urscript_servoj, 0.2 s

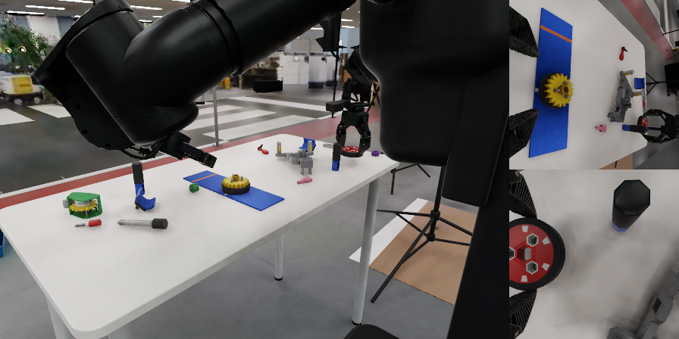R joints 60 -110 -23 -101 -34 28 35, 355 -478 27, 1 0 -100, 96 -29 1, 85. L joints -30 61 -46 -100 31 6 -47, 443 134 128, 18 -82 -54, -98 -16 -9, 66. Camera -232 644 403, 65 -68 -34, -72 -70 0
servoj([1.0557, -1.9223, -0.4090, -1.7605, -0.5910, 0.4947, 0.6165]) # right
rq_move(25) # right
servoj([-0.5176, 1.0601, -0.7960, -1.7462, 0.5480, 0.1043, -0.8246]) # left
rq_move(76) # left

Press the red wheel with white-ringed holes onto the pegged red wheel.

servoj([0.8890, -1.7982, -0.3717, -1.8576, -0.5452, 0.5644, 0.6838]) # right
rq_move(137) # right
servoj([-0.4958, 1.1012, -0.7968, -1.8585, 0.4968, 0.1247, -0.7269]) # left
rq_move(0) # left
